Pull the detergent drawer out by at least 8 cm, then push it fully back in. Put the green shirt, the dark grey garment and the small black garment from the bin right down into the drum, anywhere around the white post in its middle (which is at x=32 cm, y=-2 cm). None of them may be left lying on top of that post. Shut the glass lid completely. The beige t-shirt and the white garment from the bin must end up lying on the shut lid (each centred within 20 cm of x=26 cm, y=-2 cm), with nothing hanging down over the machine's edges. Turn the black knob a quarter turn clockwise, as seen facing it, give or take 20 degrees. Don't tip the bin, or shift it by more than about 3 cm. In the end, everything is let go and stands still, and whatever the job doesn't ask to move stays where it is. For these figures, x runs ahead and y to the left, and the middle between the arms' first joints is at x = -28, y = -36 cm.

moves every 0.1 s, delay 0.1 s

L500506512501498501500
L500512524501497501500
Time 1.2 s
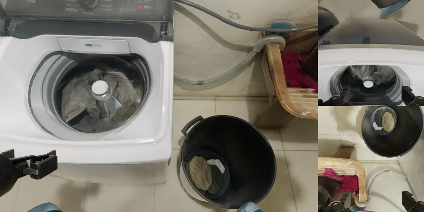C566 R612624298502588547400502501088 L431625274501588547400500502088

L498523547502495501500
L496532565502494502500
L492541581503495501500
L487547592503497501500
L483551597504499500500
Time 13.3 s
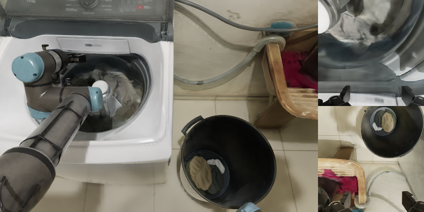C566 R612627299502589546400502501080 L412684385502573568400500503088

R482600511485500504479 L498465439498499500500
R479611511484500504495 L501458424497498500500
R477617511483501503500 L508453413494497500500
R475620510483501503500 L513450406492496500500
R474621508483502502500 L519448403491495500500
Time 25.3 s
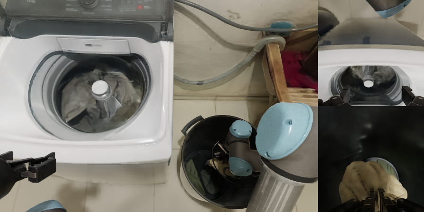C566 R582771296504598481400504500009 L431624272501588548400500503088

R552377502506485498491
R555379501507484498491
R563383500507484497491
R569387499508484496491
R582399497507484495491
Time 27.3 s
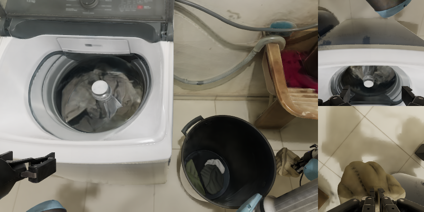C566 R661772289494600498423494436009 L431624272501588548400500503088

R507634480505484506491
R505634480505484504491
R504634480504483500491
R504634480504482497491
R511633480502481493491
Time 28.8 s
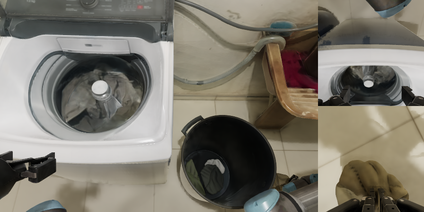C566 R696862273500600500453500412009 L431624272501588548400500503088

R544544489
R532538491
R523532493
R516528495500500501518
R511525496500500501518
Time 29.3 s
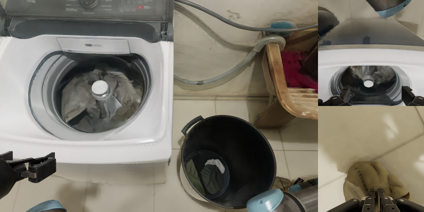C566 R709874271500600500453500412009 L431624272501588548400500503088

R507519497500500500518
R504513498500500500518
R501508498500500500510
R500505498
R499503498
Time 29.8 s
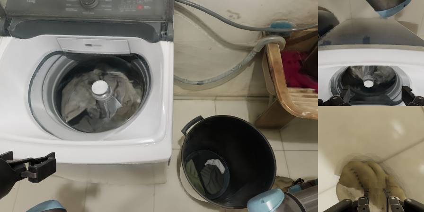C566 R712879270500600500453500412027 L431624272501588548400500503088

R499502499
R499502499
hold
hold
hold
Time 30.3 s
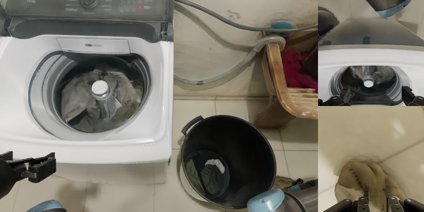C566 R711879270500600500453500412027 L431624272501588548400500503088

hold
R500491500
R501483500
R501468500
R503455501
R501434501
R498417502
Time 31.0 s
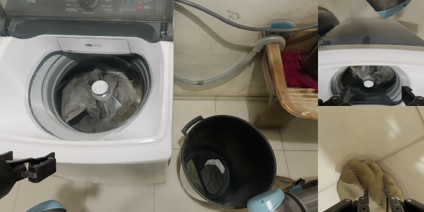C566 R711874270499600500453500412027 L431624272501588548400500503088

R493402504500501500500
R487391506499501499500
R480386509498502499500
R474384511498502499500
R467384513497503499500
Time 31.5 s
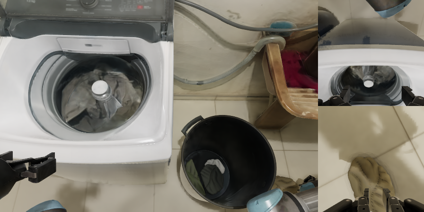C566 R708845271500600499452499412027 L431624272501588548400500503088

R462385514497503499500
R456387516497504498518
R451389517497504498518
R446392518497504497518
R443394519497504497518
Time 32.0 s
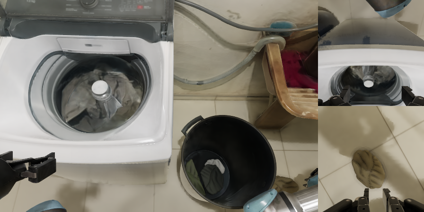C566 R697811275501600496449497414034 L431624272501588548400500503088

R438397520497504497505
R435399520497505496500
R431402520497505495500
R428404520498505495500
R424408520499505494500
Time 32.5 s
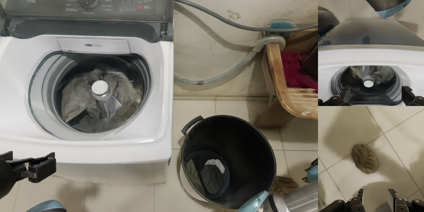C566 R679780281504600493444496417045 L431624272501588548400500503088

R421411520499504493500
R415417520500505493500
R410422520501505492500
R403435519502505493500
R396446519502506493500
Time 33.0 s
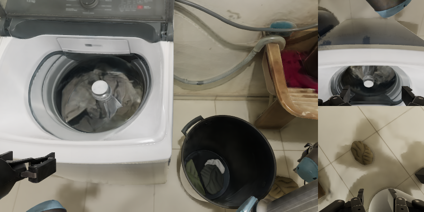C566 R655754288510599491440499420045 L431624272501588548400500503088

R391471518502507495500
R388492517502508496500
R392520515501510498500
R396541513500512500500
R404561511499514501500
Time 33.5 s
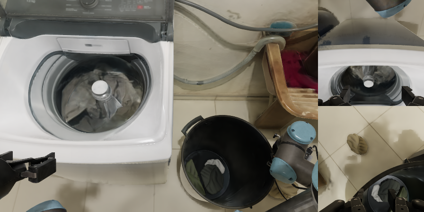C566 R623747294514599492434504425045 L431624272501588548400500503088

R411575509499515502500
R419585508499516503500
R424592506499516503500
R428597505499516503500
R431600504499517503500
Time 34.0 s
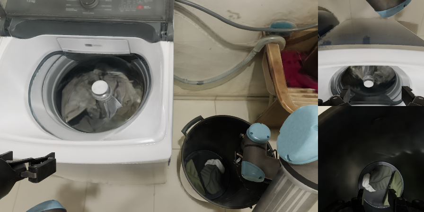C566 R597769297511599489423501437045 L431624272501588548400500503088

R434602502500517503500
R436604501500517504500
R437605500501518504500
R438605500502518504500
R441603499503518504500
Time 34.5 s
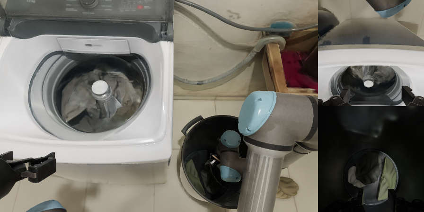C566 R577800298505599487413498452045 L431624272501588548400500503088

R443601498503517504500
R450589497503515503500
R457577497503513503500
R470554498502509502500
R481534498502505501500
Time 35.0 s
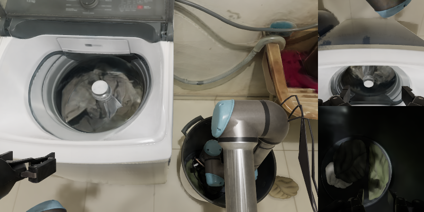C566 R561828298499599490406496467045 L431624272501588548400500503088

R489518499
R494509499
R497504500
R498501500
hold
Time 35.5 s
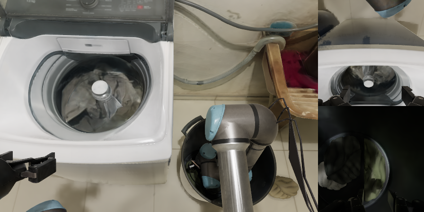C566 R558835298498600491405496470045 L431624272501588548400500503088

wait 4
R505513498497501501500
R509527495495503501500
R512550491493504502500
R515568486491505502500
R508581483491503500500
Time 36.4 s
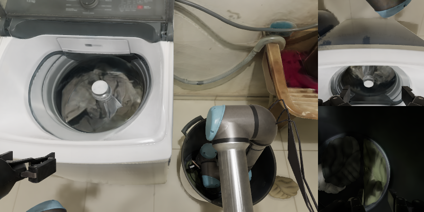C566 R559840297497599488404494472045 L431624272501588548400500503088

R501589481492501499500
R491583483495498498500
R483574485497496496500
R485558489499496497500
R489545492500497498500
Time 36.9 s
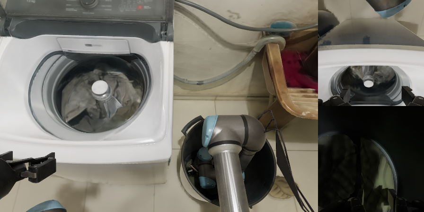C566 R559864292498598481404493473045 L431624272501588548400500503088

R494530495
R497519497
R499511498
R500506499
R500503499
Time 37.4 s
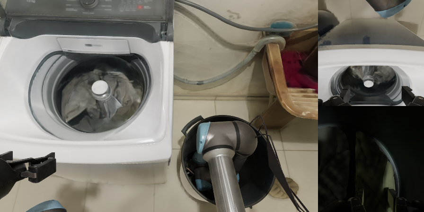C566 R556873291500598482405494471045 L431624272501588548400500503088

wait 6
R500501500
R500502500
R500503500
R500503500
R500503500
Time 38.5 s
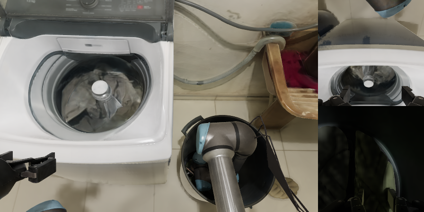C566 R556874291500598482405495471045 L431624272501588548400500503088

R500503500
R500503500
R500503500
R500503500
R500503501
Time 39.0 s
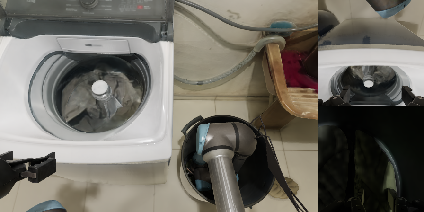C566 R556875291500598482405495471045 L431624272501588548400500503088

R500503501
R500503501
R500503500
R500503500
R500500500
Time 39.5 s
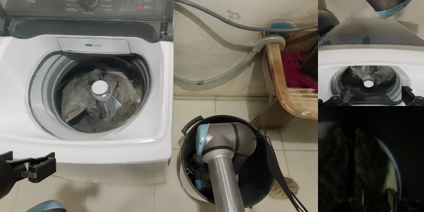C566 R556876291500598482405495471045 L431624272501588548400500503088

hold
hold
R500498500
R501497500
R501496500
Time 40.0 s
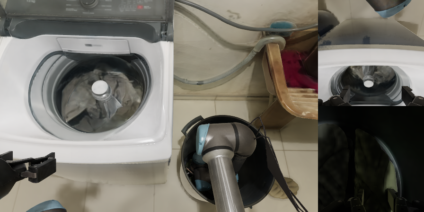C566 R556876291500598482405495470046 L431624272501588548400500503088

R501495501
R500496502
R500496503
R500497503
R500498503
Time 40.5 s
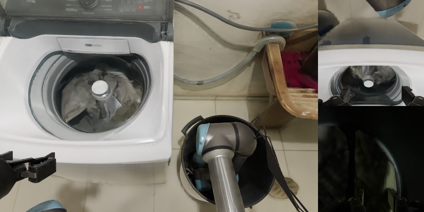C566 R556875290500598481405495470046 L431624272501588548400500503088

R500498502
R500499502
R500499502
hold
hold
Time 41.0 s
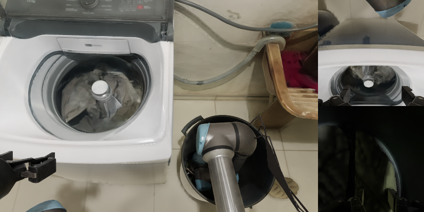C566 R556875291500598481405495470046 L431624272501588548400500503088

hold
hold
hold
hold
hold
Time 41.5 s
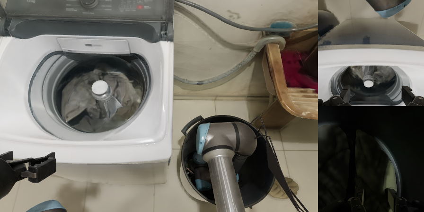C566 R556875291500598482405495471046 L431624272501588548400500503088

R500500500500500500485
R500501500500500500485
R500501500500500500470
R500501500500500500470
R500501500500500500466
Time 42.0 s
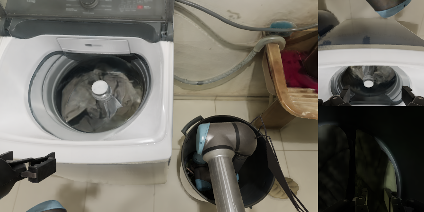C566 R556875291500598482405495471032 L431624272501588548400500503088

R500501499500500500470
R500501499500500500481
R500501498500500500485
R500501499500500500489
R500500499500500500489
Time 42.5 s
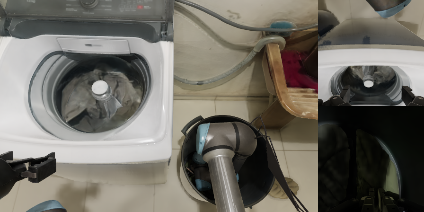C566 R556875291500598482405495471011 L431624272501588548400500503088

R500500500500500500489
hold
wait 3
R500493501
R500487502
R500479502
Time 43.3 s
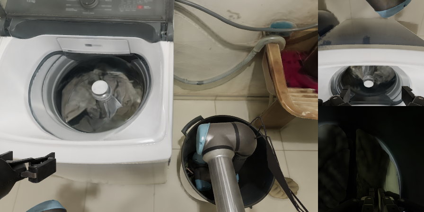C566 R556875291500598482405495471011 L431624272501588548400500503088

R500473504
R500455503
R500439502
R502415501
R503395499499501499490
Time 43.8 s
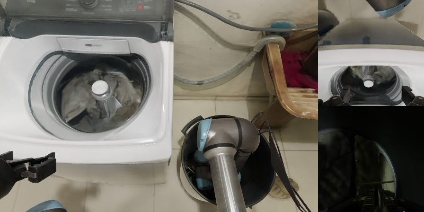C566 R556864291500598481405494471011 L431624272501588548400500503088

R505380500499502499490
R506371501498503498490
R505366502498504497490
R504364503497504496490
R502363504498503496490
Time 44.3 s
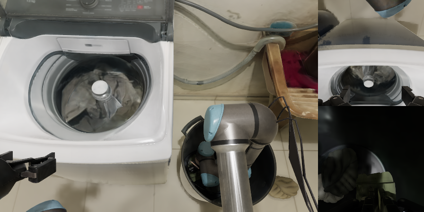C566 R558829292501598480404495473011 L431624272501588548400500503088

R499363505498503495490
R496363506499502495490
R495363507499502495490
R493363507500502494490
R491363507501502494490
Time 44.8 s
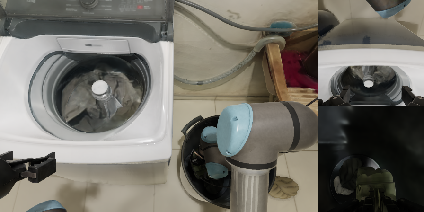C566 R557788295505597478403500476011 L431624272501588548400500503088

R489363507502502494490
R488363507503501494490
R486363507504501495490
R485362508504500495490
R483362507505500496490
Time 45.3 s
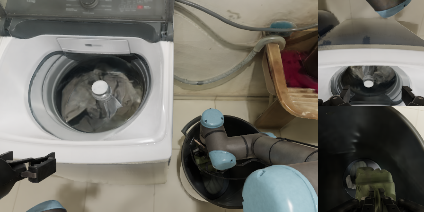C566 R554747298511597480403506477011 L431624272501588548400500503088

R481362506505499496490
R479362506506499496490
R478363505506499497490
R476363505507498497490
R474363504507498498490
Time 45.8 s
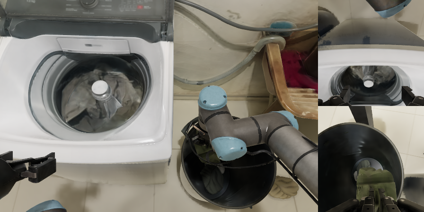C566 R549707300515598485403511477010 L431624272501588548400500503088

R471364504507497498490
R468364504507496499490
R464366504508495500490
R460367504508494501490
R451371505508493502490
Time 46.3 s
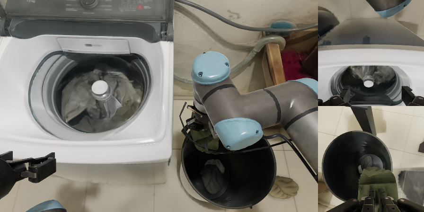C566 R539666302517598492404514475010 L431624272501588548400500503088

R444374506508492503490
R431383509508490505490
R419392511508488506490
R404411516508486508490
R392427520508485510490
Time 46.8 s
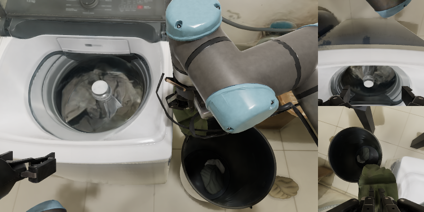C566 R521630306513599502406513468010 L431624272501588548400500503088

R382454525507485511490
R375476530506485512490
R374504533505486511490
R375525536504487511490
R381546536503488509490
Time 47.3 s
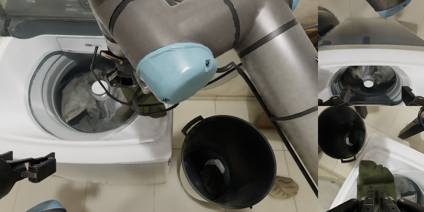C566 R487617314502599510411506454010 L431624272501588548400500503088

R386562536502488508490
R394576535501489507490
R400586534500490506490
R407595532500490505490
R413601530500491505490
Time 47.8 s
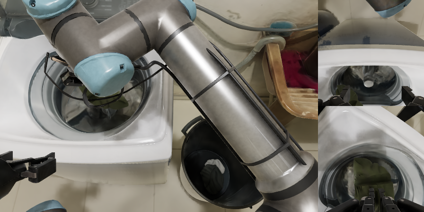C566 R453636326492599512417500444010 L431624272501588548400500503088

R421608528500492504490
R427612527501493504490
R435618525501493503490
R442621523501494503490
R452624520501495502490
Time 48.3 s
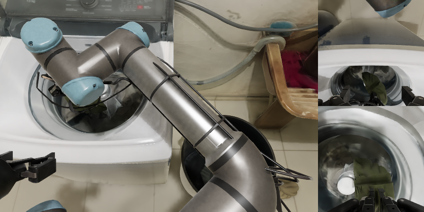C566 R430668335487599511422497438010 L431624272501588548400500503088

R460626517500496502490
R471612512
R479598508
R487574504
R492556502
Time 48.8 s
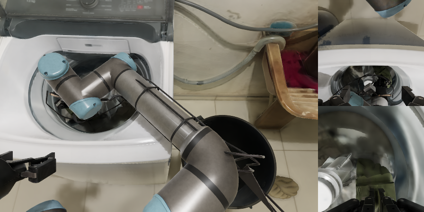C566 R419703340485598511424495435010 L431624272501588548400500503088

R495541501500500500519
R497532500500500500519
R498522499500500500519
R499515499500500500519
R499509499500500500510
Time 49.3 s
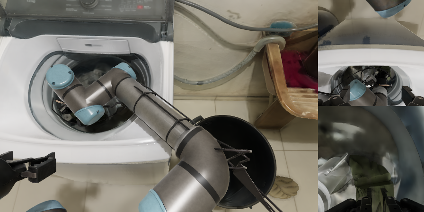C566 R417715341484598511424495435024 L431624272501588548400500503088

R499505499
R499503499
R499502498
R499502498
R500501499
